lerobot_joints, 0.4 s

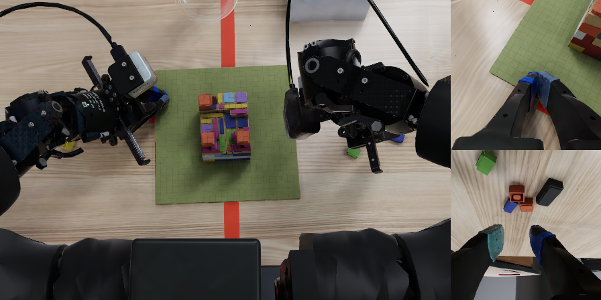R joints 45 30 -84 74 30 38 -84, 261 -200 54, 5 -48 -88, 100 10 0, 23. L joints -32 -28 71 38 -23 -31 -21, 315 86 13, 38 -69 -61, -88 -47 0, 0. Camera -15 -2 849, 29 1 -96, -3 -100 -1
{"right_j1.pos": 44.6, "right_j2.pos": 29.7, "right_j3.pos": -84.2, "right_j4.pos": 74.3, "right_j5.pos": 29.7, "right_j6.pos": 38.4, "right_j7.pos": -83.8, "right_grip.pos": 24, "left_j1.pos": -32.1, "left_j2.pos": -28.4, "left_j3.pos": 70.6, "left_j4.pos": 38.3, "left_j5.pos": -23.2, "left_j6.pos": -30.6, "left_j7.pos": -21.1, "left_grip.pos": 0}

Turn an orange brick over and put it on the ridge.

{"right_j1.pos": 43.1, "right_j2.pos": 26.9, "right_j3.pos": -84.3, "right_j4.pos": 69.5, "right_j5.pos": 26.8, "right_j6.pos": 38.1, "right_j7.pos": -82.4, "right_grip.pos": 25, "left_j1.pos": -32.1, "left_j2.pos": -28.5, "left_j3.pos": 70.5, "left_j4.pos": 38.6, "left_j5.pos": -23.4, "left_j6.pos": -30.7, "left_j7.pos": -21.3, "left_grip.pos": 0}
